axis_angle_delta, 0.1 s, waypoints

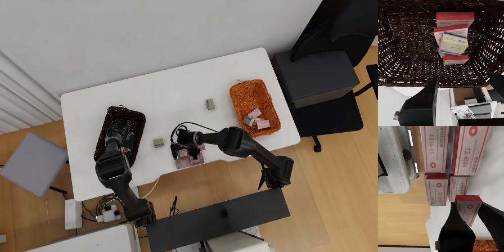R 232 5 66, -3 -22 -97, 100 1 -4, 38. L 334 387 134, 16 28 -95, -92 39 -4, 92. Camera -56 113 1428, 28 -8 -96, -26 -97 0

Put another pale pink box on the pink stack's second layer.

right position: 0.1 1.8 0.0; rotation: 0.32 -0.90 -0.30 2.5; gripper: 0.0
left position: -0.4 0.3 -0.1; rotation: 0.49 0.34 -0.80 1.3; gripper: 9.3
